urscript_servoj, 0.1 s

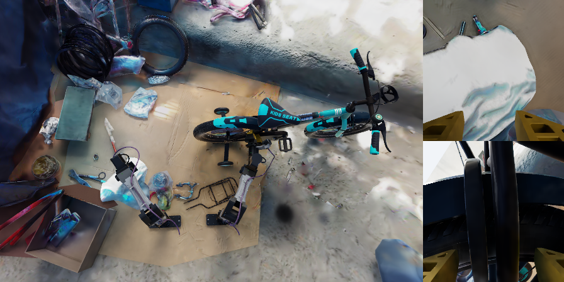R joints -28 89 62 30 -21 50, 459 -359 340, 99 -13 5, -5 -65 -76, 57. L joints 34 92 90 -67 1 2, 301 379 211, 31 19 -93, 52 -85 0, 37. Camera -23 4 1699, 31 -8 -95, -4 -100 7
servoj([-0.4899, 1.5491, 1.0808, 0.5279, -0.3581, 0.8783]) # right
rq_move(100) # right
servoj([0.5894, 1.5990, 1.5642, -1.1669, 0.0130, 0.0359]) # left
rq_move(153) # left

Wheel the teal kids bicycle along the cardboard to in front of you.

servoj([-0.4901, 1.5751, 1.1245, 0.5296, -0.3491, 0.8684]) # right
rq_move(112) # right
rq_move(156) # left
